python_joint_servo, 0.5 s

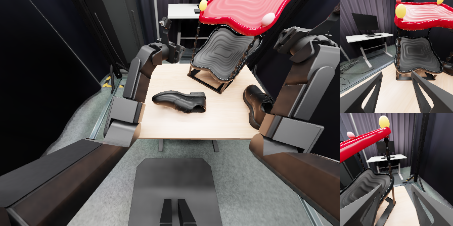R joints -29 22 -18 -98 -18 1 43, 665 -449 287, 97 -24 -2, -24 -97 -6, 64. L joints 39 0 -14 80 26 -24 -41, 717 -15 220, 71 -69 -15, -70 -72 2, 64. Torso joints 140. Base. Camera 218 27 449, 51 0 -86, -1 -100 0
right.servo_j([-0.507, 0.383, -0.310, -1.708, -0.308, 0.011, 0.749])
right.gripper.move(0.064)
left.servo_j([0.688, 0.001, -0.250, 1.401, 0.445, -0.417, -0.713])
left.gripper.move(0.064)
torso.move(0.140)
base.move(0.000, 0.000, 0.000)

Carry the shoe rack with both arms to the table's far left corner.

right.servo_j([-0.632, 0.413, -0.256, -1.564, -0.332, 0.077, 0.740])
right.gripper.move(0.065)
left.servo_j([0.814, 0.018, -0.279, 1.203, 0.446, -0.489, -0.620])
left.gripper.move(0.065)
